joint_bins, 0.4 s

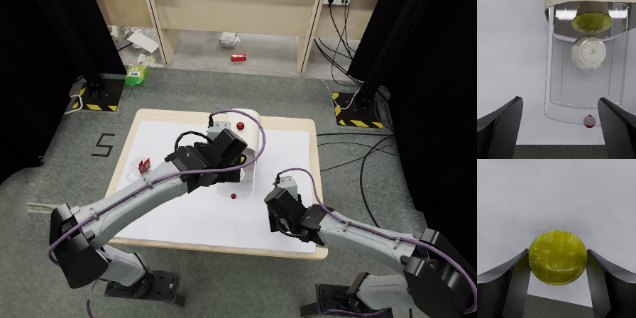R joints 52 83 43 -23 21 33, 217 -99 56, 55 12 -82, 24 -97 2, 52. L joints -44 85 78 -50 -28 -37, 294 103 209, 67 -1 -74, 0 -100 2, 74. Camera -88 25 880, 54 3 -84, 7 -100 1

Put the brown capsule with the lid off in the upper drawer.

131 135 169 87 130 139 88 146 81 83 159 133 158 218
